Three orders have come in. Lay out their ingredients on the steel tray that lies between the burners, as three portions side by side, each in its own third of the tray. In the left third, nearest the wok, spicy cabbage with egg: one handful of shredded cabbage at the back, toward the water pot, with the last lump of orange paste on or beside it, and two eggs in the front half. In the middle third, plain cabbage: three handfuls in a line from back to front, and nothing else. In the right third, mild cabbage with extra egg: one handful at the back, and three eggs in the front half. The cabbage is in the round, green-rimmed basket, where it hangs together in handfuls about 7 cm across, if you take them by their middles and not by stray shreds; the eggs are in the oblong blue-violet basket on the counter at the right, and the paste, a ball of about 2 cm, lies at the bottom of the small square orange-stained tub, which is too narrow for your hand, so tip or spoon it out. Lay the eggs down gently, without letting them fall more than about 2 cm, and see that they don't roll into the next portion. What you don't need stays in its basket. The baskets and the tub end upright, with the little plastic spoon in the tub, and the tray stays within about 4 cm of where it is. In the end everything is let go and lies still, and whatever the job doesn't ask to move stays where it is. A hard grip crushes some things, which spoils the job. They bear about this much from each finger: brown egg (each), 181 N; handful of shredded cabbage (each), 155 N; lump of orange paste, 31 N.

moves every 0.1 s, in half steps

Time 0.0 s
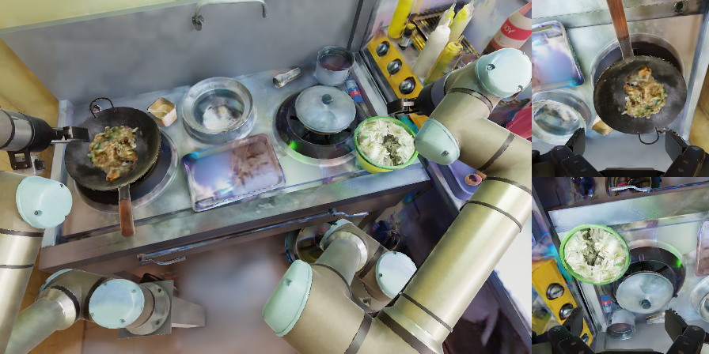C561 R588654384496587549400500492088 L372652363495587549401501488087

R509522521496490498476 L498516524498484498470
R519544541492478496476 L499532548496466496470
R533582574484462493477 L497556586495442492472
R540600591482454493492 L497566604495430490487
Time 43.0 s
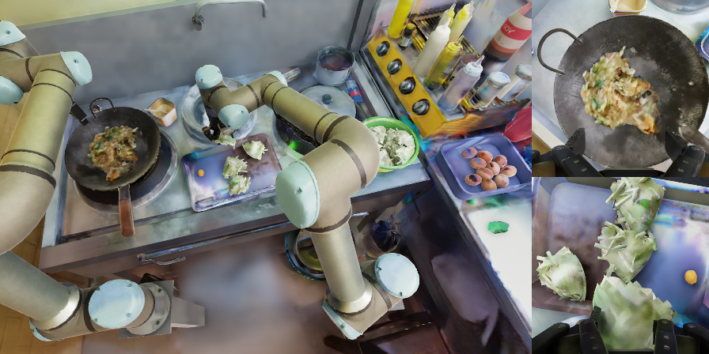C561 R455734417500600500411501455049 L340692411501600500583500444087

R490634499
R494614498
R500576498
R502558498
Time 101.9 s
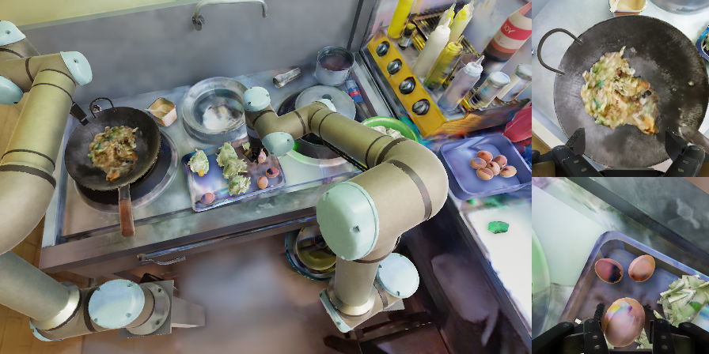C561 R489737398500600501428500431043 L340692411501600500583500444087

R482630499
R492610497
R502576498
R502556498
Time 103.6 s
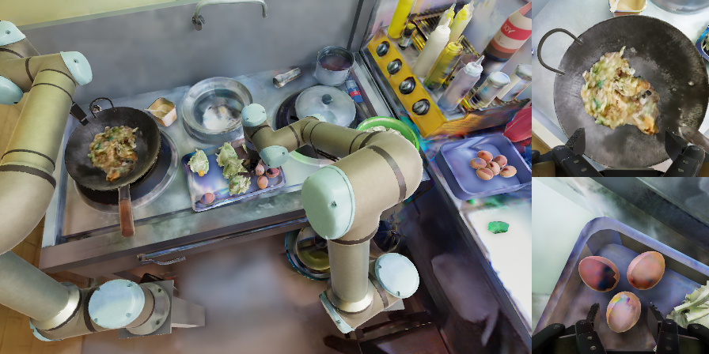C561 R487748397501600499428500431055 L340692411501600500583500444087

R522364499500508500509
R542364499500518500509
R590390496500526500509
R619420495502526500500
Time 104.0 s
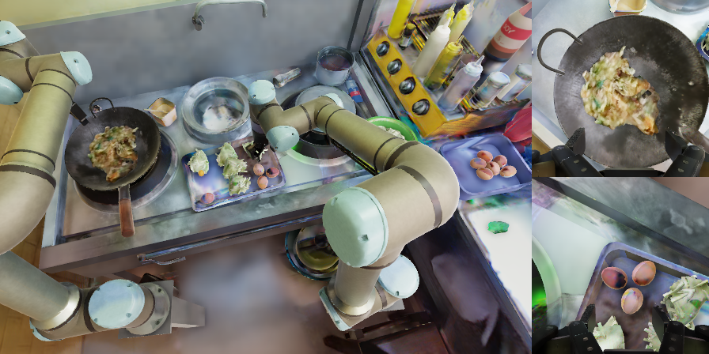C561 R497726397501600499421500439064 L340692411501600500583500444087

R647456491500526500500
R649470489500526500500
R655484490500528500500
R655486488500526500500
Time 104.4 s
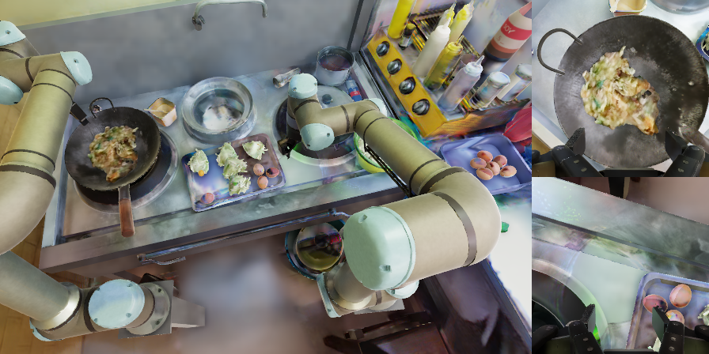C561 R524721395501600499412500453064 L340692411501600500583500444087

R655490490500526500500
R655490490500526500500
R653490490500526500500
R655488488500526500500
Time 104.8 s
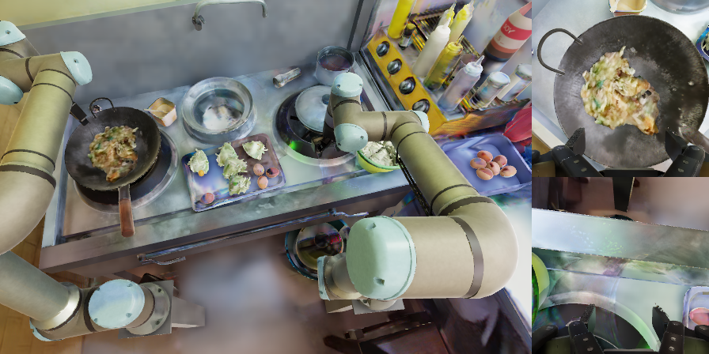C561 R552719394500600499405500468064 L340692411501600500583500444087

R653488488500526500500
R655490488500528500500
R653492490500526500500
R655492490500526500500
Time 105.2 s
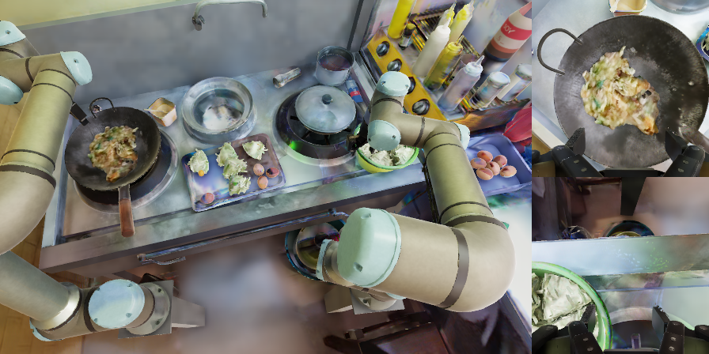C561 R580717392500600499401500484064 L340692411501600500583500444087

R655492490500526500500
R655492488500526500500
R655494490500526500500
R655496490500526500500
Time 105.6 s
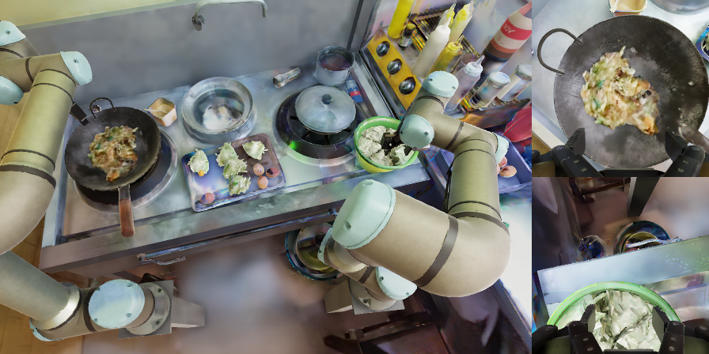C561 R608716390500600499400500501064 L340692411501600500583500444087

R655500492500526500500
R655500492500526500500
R655502492500526500500
R655502490500526500500
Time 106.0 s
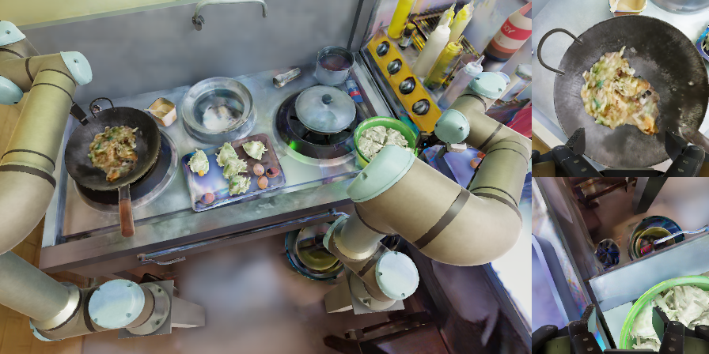C561 R636716388500600499401500517064 L340692411501600500583500444087

R655504490500526500500
R655504490500526500500
R655504490500528500500
R655504490500528500500
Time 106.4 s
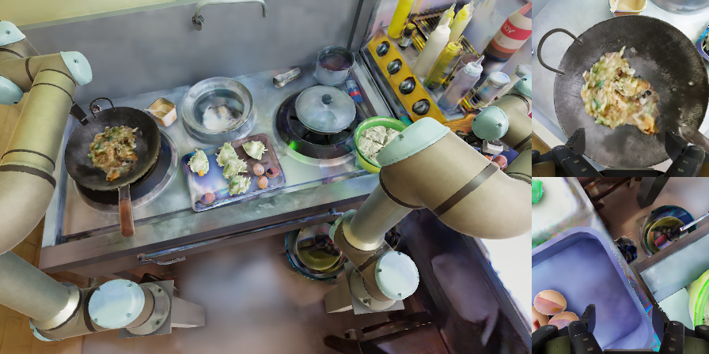C561 R664716386500600499406500533064 L340692411501600500583500444087

R653506490500526500500
R649504491500524500500
R621504492500520500500
R595502494500516500500
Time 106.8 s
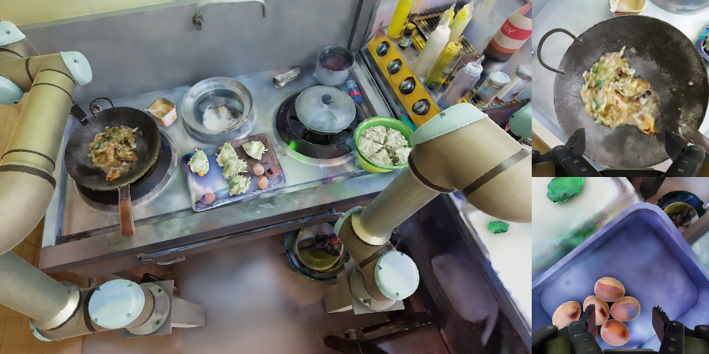C561 R689717385500600499412500547064 L340692411501600500583500444087

R546502497500508500500
R520502499
hold
hold
R491524485
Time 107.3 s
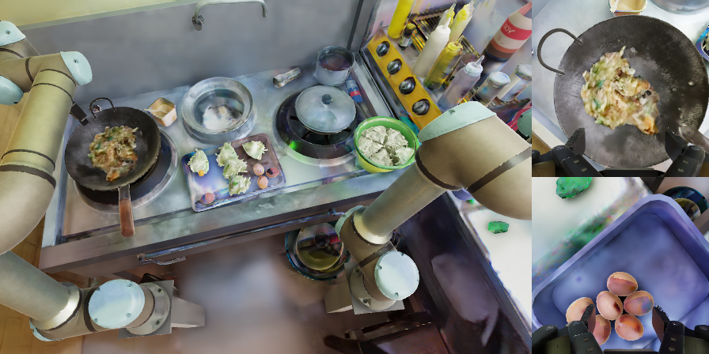C561 R693718384500600499413500549064 L340692411501600500583500444087

R484546473500502502500
R484574473
R491582483502504500500
R494576494
